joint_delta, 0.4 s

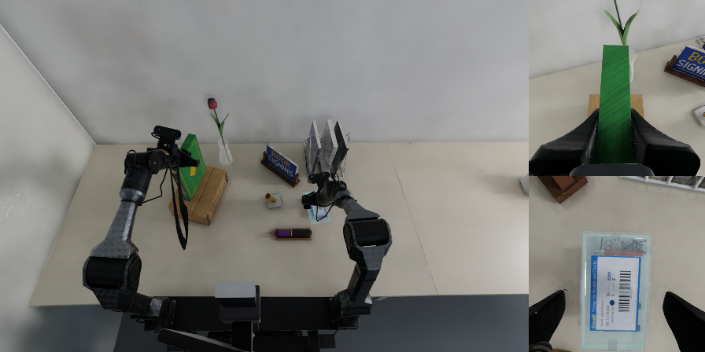R joints 4 108 -63 4 33 -8, 390 -262 52, 26 3 -96, 16 -99 1, 98. L joints -6 91 -88 -12 49 17, 441 223 312, 66 -20 -73, -30 -95 -1, 26. Camera -100 -24 1043, 53 -2 -85, -2 -100 1

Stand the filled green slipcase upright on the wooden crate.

R498504500503500500501 L503507497489507507474
